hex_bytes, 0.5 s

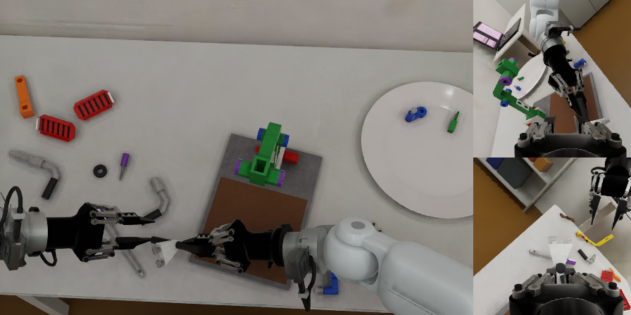R -89 1006 286, -91 39 12, -21 -70 68, 14. L -152 917 287, 84 51 19, -21 62 -76, 33. Camera 1092, 0 91 42, 100 0 0

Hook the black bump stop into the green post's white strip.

78488371775B882C65FFF84C7687C19BE7FC3ED9E5
